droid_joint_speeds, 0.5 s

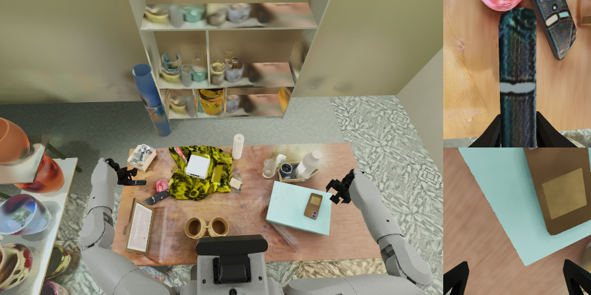R joints -20 -79 37 81 14 45 76, 457 -627 208, -15 6 -99, 73 68 -7, 88. L joints 53 51 -63 -39 1 -15 82, 611 565 125, -13 -31 -94, -99 -4 14, 31. Camera 80 36 1452, 50 -3 -87, -4 -100 1

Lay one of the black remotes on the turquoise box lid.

[-0.02, -0.01, 0.00, -0.09, -0.11, 0.01, 0.05, 0.02, 0.00, 0.00, 0.00, 0.00, 0.00, 0.00, 0.00, 0.83]
